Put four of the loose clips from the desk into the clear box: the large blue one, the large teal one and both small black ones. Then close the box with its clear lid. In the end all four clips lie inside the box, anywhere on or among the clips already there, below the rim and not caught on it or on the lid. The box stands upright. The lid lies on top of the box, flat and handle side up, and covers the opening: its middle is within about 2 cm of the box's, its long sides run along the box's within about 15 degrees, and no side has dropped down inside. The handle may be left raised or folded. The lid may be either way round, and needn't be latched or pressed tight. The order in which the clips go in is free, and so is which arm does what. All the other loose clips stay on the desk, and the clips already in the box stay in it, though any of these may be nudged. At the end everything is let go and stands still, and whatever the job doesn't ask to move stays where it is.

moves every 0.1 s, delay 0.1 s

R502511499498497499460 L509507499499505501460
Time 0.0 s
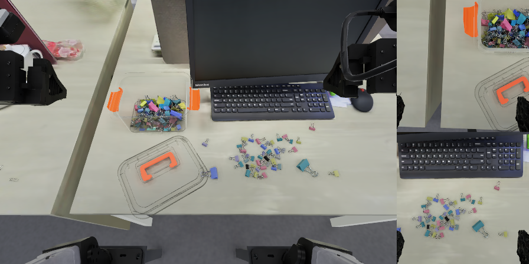C560 R565563309499586552600501500094 L429565309499588548600501500094

R504522498495494498460 L518514498497509502460
R505534498493489497478 L529522496496514504474
R507535499494487496500 L534522495497517505494
R505524501497488497500 L525513495500513505500
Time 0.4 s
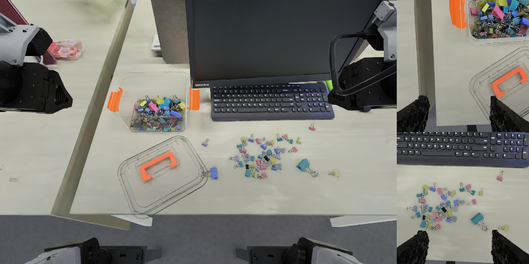C560 R567572308498590543600500505053 L435572308503591541600501490051

R504524502498486497500 L522510496501513506500
R505527503498485497500 L522511496502513506500
R504529502497486498500 L521512496501513505500
R504531502496485498500 L521513496500513505500
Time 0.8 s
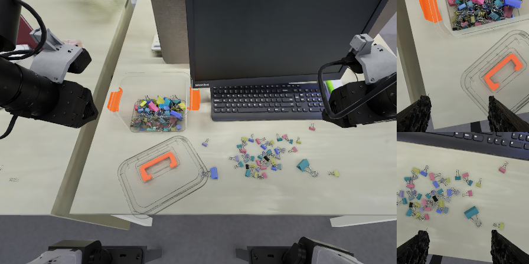C560 R569583306498594535599497516053 L445579306506593537597503475050

R504533503495484498500 L522513497501513505500
R504535502494485498500 L523513497500513505500
R505538502494485498500 L524515496500513505500
R507539501494485497500 L524515497500514505500
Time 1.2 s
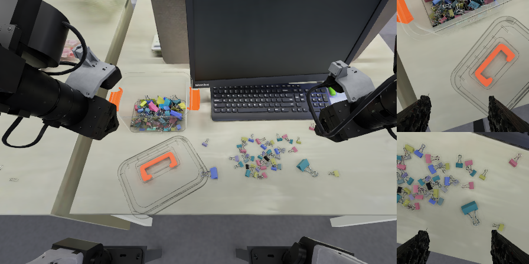C560 R570594305496596526596496529053 L453585305509594533592505461050

R508538501494485497500 L524517497499514505500
R510540500493485496500 L525519497499514506500
R511541500492484495500 L526521498498515506500
R511540499492485495500 L526523499497515506500
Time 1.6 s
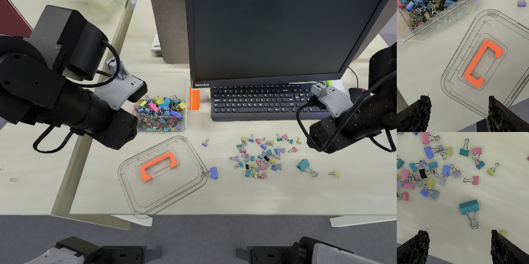C560 R572607304495598517590498543053 L462590303510595530584508447050

R511541499492485495500 L526524499497515506500
R511541498492485495500 L527524499497515506500
R511540498492485496500 L526523498497515506500
R510536498492486496500 L528525498497516506500
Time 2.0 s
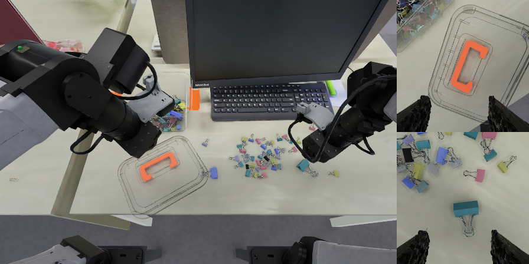C560 R574619304497600508584499554053 L470597302510597524575508435050

R509532498493487496500 L530527497497517506500
R508524497495490497500 L526524497497515505500
R504515497496493498500 L527524497497516505500
R502507497497496499500 L528525497496517506500
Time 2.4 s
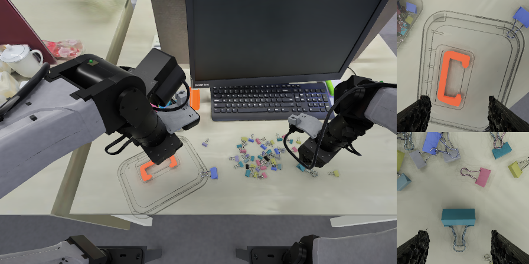C560 R577630304500600501577499564053 L480605301510598518563508422050

R501503497498498500500 L526523496496516505500
R500503495497498501500 L528524495496517506500
R499503495497499501500 L531522497497517505500
R498503494497499501500 L529518497497516504500
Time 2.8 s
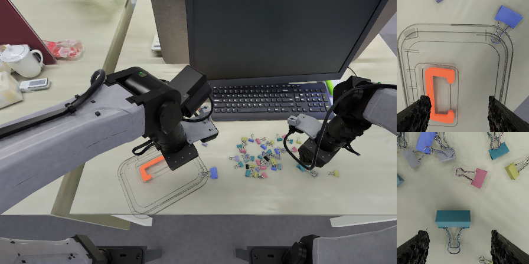C560 R578631304502600502575498566053 L488614300507599511549506413050

R498502494497499501500 L531517499498516503500
R498501495 L532516500498517503500
R498501495 L529512500498515502500
R498501495 L527513498497514502500
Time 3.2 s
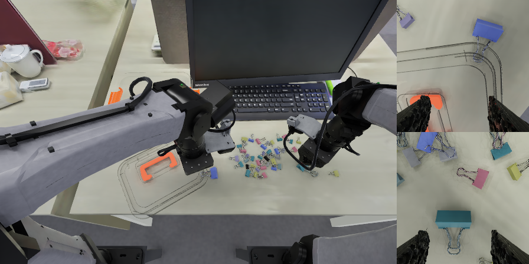C560 R578631304501600501575498566053 L497621298503600506534504406050

R499500495 L523511497497513502500
R499500495 L522511497497512502500
R499500496 L520510497497511502500
R499500497 L517508497497510502500
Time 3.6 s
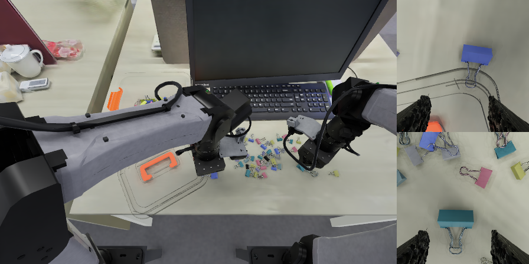C560 R578632304501600500574499567053 L505627298501600504521503402050

L514505497497508502500
L512504496497507501500
L511504495497507502500
L510504494497506502500
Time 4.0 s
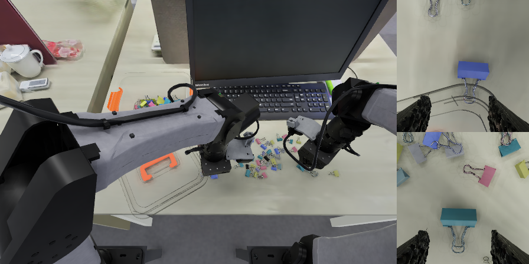C560 R578632303501600499574500567053 L509630298500600502514502401050

L511504494497506502500
L509504494497506502500
L506502495497505502500
L503500496497503501500
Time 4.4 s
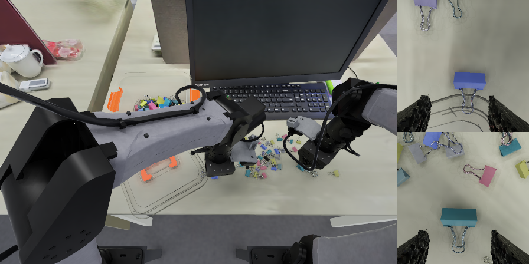C560 R578632303501600499574500567053 L511632298500600502510502401050

L502499496497502501500
L502499495497502501500
L502499495497502501500
L500499494497502501500
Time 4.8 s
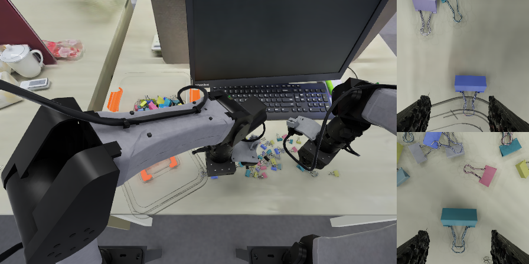C560 R577632303501600499574500567053 L512632298500600502509502400050

L498500493497501502500
L497501493497501502500
L498501495
L498500497
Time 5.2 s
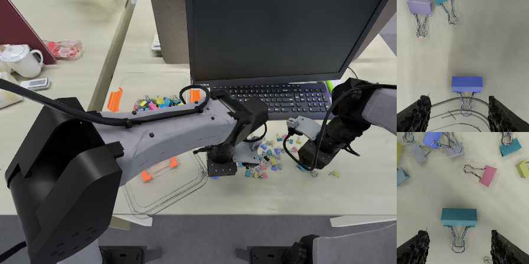C560 R577632303501600499574500567053 L512631298499600501508501400050

hold
hold
hold
hold
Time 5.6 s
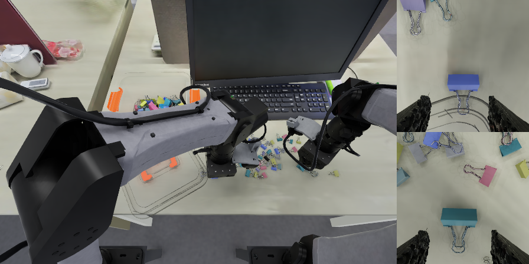C560 R577632303501600499574500567053 L512632297498600499507499400050

R501506499500501500500 L500505499
R501511498500502500500 L500510496500498500500
R501511499 L499511496
R502511505 L499514496
R503510509504501499500 L499516498
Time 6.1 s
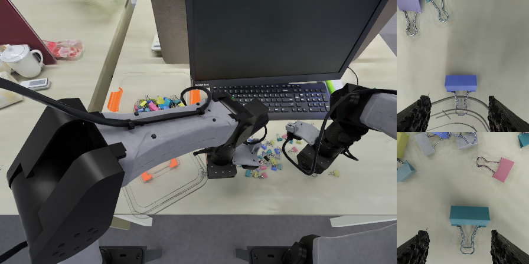C560 R577634300500600495575503566053 L512632296498600499507499400050

R503512510504501499500 L500517499
R503512509504501499500 L501518500
R503511510504501499500 L501518500
R503511510504501499500 L501518500
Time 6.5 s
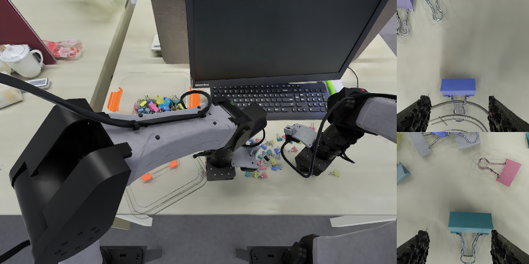C560 R577637300500600496575503566053 L512635295498600498507499400050

R503509510504501499500 L500516500
R503508509503501499500 L500513500
R502506509503501499500 L500510500
R502503510503501499500 L500509500
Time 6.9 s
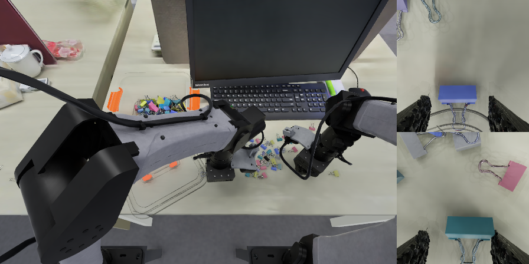C560 R577639300500600496575503566053 L512637295498600498507499400050

R502502509503501499500 L500509500
R502502509503501499500 L499509500
R502501508503501499500 L499507500
R501500506 L500504500
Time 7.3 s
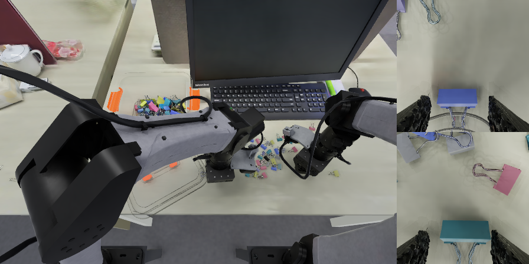C560 R577640301500600497575502566053 L512638295498600499507499400050

R500500504
hold
hold
hold
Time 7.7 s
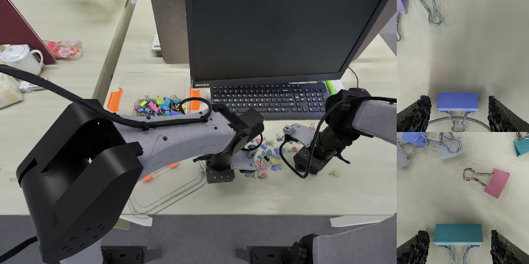C560 R578640302501600499576500565053 L512639296499600499509499400050

R500499499500500501495 L499500500500500500495
R500499499500500501495 L499500500500501500495
R499499500500500501491 L499500500500501500491
R499499500500499501491 L500499500500501500491
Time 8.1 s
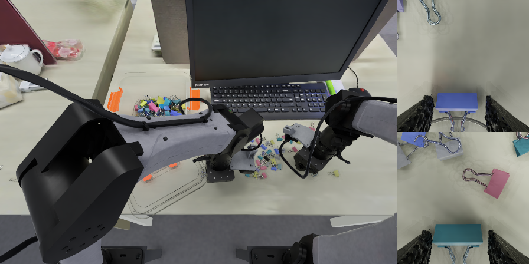C560 R578640302501600499576500565048 L512640295498600499509499400045

R499499500500499501491 L500499500500500500491
R499499500500499501491 L500499500500500500491
R499499500500500501491 L500499500500500500491
R499499500500500501491 L500499500500500500491
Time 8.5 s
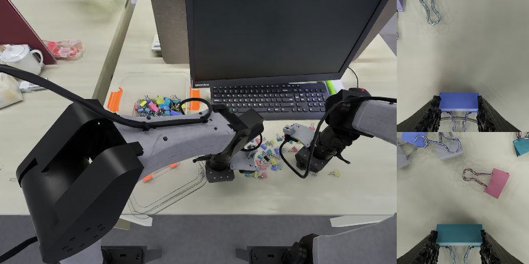C560 R578640302501600499576500565035 L512640295498600499509499400032

R499499500500500501495 L500499500500500500495
R499499500500500501495 L500499500500501500495
R499499500500500500495 L500499500500501500495
R499499500500500500506 L500499500500500500506
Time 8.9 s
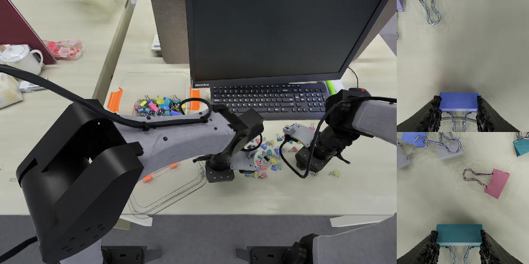C560 R578640302501600499576500565035 L512640295498600499509499400031

hold
hold
R499489500501503501500 L510498501
R499478500502505501500 L519497502
R493463505504510502500 L521483503501495498500
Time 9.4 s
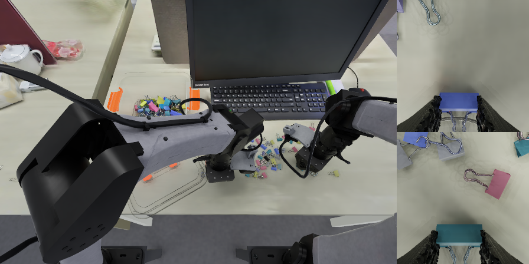C560 R578640302501600499576500565035 L512640295498600499509499400031

R488449511507515502500 L517470501502489498500
R475447518509518502500 L501457504503482497500
R462453522508520503500 L491449507503477496500
R453460523506521505500 L480444514505474494500
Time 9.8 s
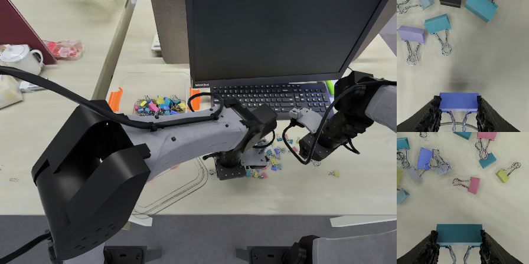C560 R576628306499600505583497556035 L518636296500600501514501401031

R453463524506523505500 L474440522506472492500
R456462527507525505500 L469442530507471492500
R456462528508526504500 L466447530507471492500
R458465528507525504500 L467451529507473493500
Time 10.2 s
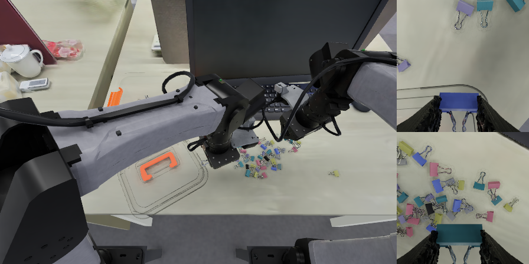C560 R561617316497599513590497543035 L512623301505600505537503407031

R460469527506525504500 L467452529507473493500
R470478522504522503500 L467456531507474493500
R479483518503519501500 L467460533508475493500
R489489512502515499500 L474467525507480494500
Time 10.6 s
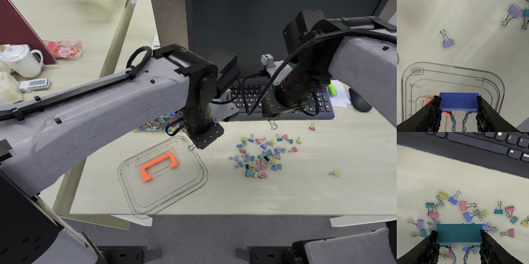C560 R545605326494597522597501524035 L501612311509599511562503422031

R497494508502511498500 L475471527507481494500
R502497505502507497500 L474472530508480494500
R504499504501505496500 L477473528508482494500
R504499504502503496500 L474475532509481493500
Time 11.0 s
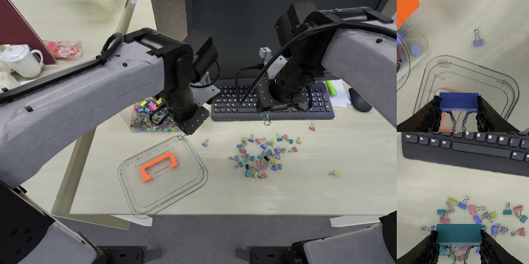C560 R542603327493597523599503515035 L492609318509598515576503435031

R503498505502503496500 L475477535510480493500
R503498505502502496500 L480477533510483493500
R502498505502502497500 L479477538511481492500
R502498504502501498500 L479478542513480492500
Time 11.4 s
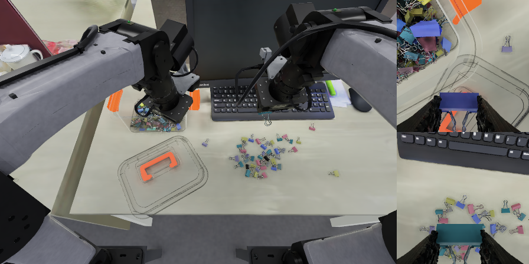C560 R543603327495597523599502513035 L484608324508598517585502447031

R501499503 L482480539512483493500
R500499502 L480483541511481493500
R499499502 L479484545511480493500
R499499502 L482487541510482493500
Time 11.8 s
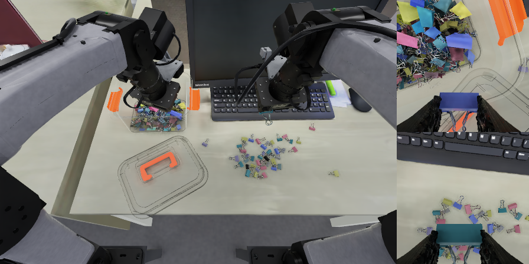C560 R543603327498597523599499512035 L477606333509597524593500464031

L479493543510481493500
L478496544510480493500
L482495541510483494500
L484503541507486495500
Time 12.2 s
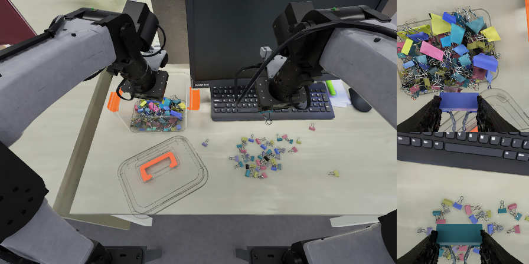C560 R543603327498597523599499512035 L469607341508595529598498481031

L487512540504489497500
L491509535504492498500
L494515528502494498500
L498514522501496499500
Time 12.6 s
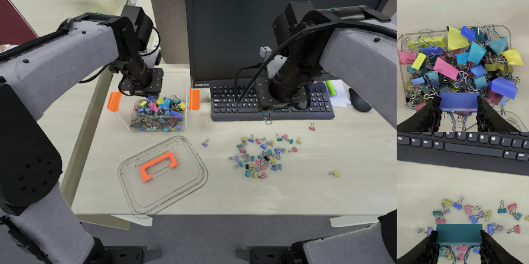C560 R543603327498597523599499512035 L466612348506596528599496489031

L500514522501497499500
L499514521501497499500
L499508518502497499500
L499504518503497499500
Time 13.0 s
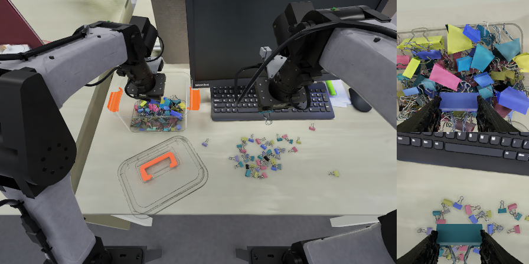C560 R543603327498597523599499512035 L465621350505597522600497490031

L499501519504497499500
L498502518504497499500
L498503516503497499500
L498503516503497499500
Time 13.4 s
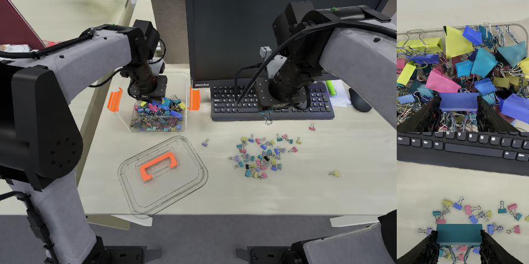C560 R543603327498597524599499512035 L466624351505598520600497491031

L498503517503497499500
L498503516503497499500
L498500515503497499500
L498497514504497499500
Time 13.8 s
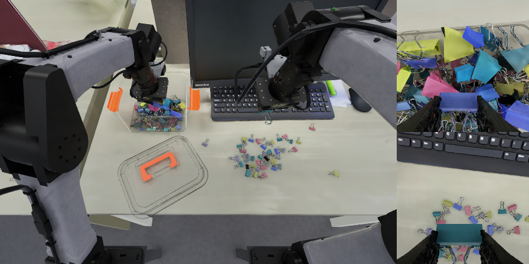C560 R543603328498597524599499512035 L466626351504598518600498491031

L497495514504497499500
L497495513504497499500
L497495513504497499500
L497495512504497499500
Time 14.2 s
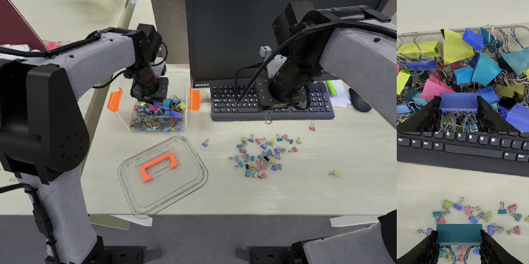C560 R543603328498597524599499512035 L466627352504598518600498491031

L498496511504497499500
L499498508503498499500
L500499505
L500500503
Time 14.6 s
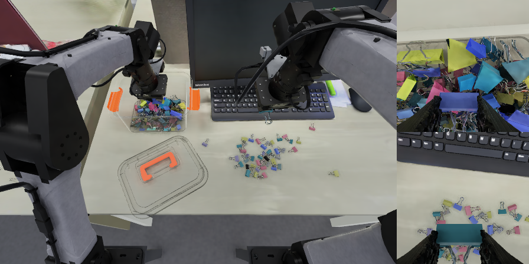C560 R543603328498597524599499512035 L465626354505598521600497493031

hold
hold
hold
hold
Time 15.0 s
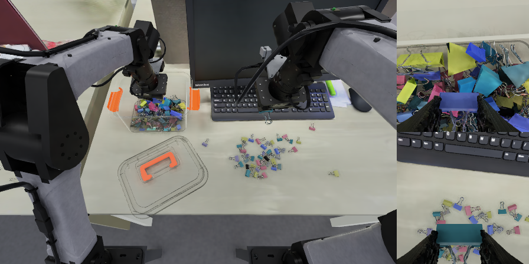C560 R543603328498597524599499512035 L465626355505597522600497493031

hold
L500500499500500500514
L500500499500500500509
hold
hold
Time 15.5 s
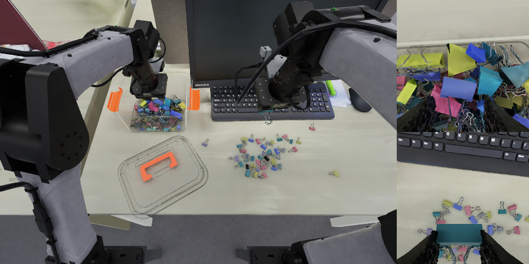C560 R543603328498597524599499512035 L465625355505597522600497493041

hold
hold
hold
R489500502501499501500 L499488497502500500500
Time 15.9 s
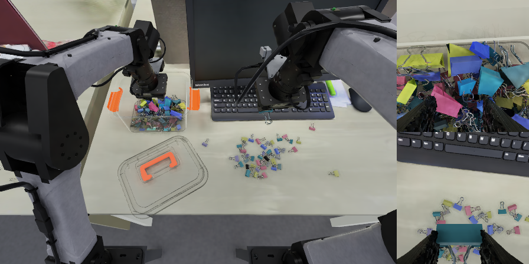C560 R543603328498597524599499512035 L465625355505597522600497493040

R478500505502499503500 L499476495505500499500
R464500508504498505500 L498463493508500498500
R457500510505499506500 L497450491511500498500
R455500511505500507500 L497442493514500497500
